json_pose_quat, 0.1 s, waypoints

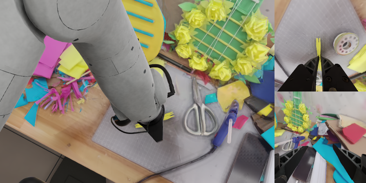R 358 -303 163, 77 21 -60, 28 -96 2, 82. L 328 35 15, 14 -15 -98, 71 71 0, 6. Camera 114 -21 811, 31 16 -94, 45 -89 0
{"right": {"position": [0.358, -0.303, 0.163], "rotation": [0.054, -0.886, -0.128, -0.443], "gripper": 0.082}, "left": {"position": [0.328, 0.035, 0.015], "rotation": [0.095, 0.382, 0.919, -0.039], "gripper": 0.006}}

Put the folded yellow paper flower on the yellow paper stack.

{"left": {"position": [0.327, 0.035, 0.035], "rotation": [0.097, 0.377, 0.920, -0.040], "gripper": 0.003}}
